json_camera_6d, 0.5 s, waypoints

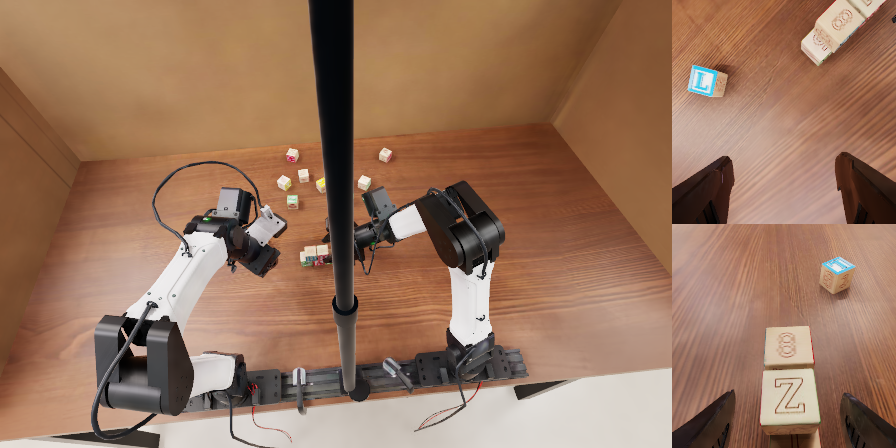R -23 69 968, -87 35 36, -8 -81 59, 59. L -169 77 871, 22 24 95, 80 52 -31, 59. Camera 901, -3 -55 -83
{"right": {"position": [-0.023, 0.069, 0.968], "rotation": [-0.492, -0.479, -0.727, -0.082, -0.806, 0.587], "gripper": 0.059}, "left": {"position": [-0.169, 0.077, 0.871], "rotation": [0.567, -0.820, 0.078, 0.795, 0.520, -0.312], "gripper": 0.059}}

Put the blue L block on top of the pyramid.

{"right": {"position": [0.099, -0.015, 0.928], "rotation": [-0.654, -0.668, -0.356, 0.472, -0.727, 0.498], "gripper": 0.059}, "left": {"position": [-0.210, 0.024, 0.965], "rotation": [0.738, -0.401, 0.542, 0.645, 0.656, -0.393], "gripper": 0.059}}
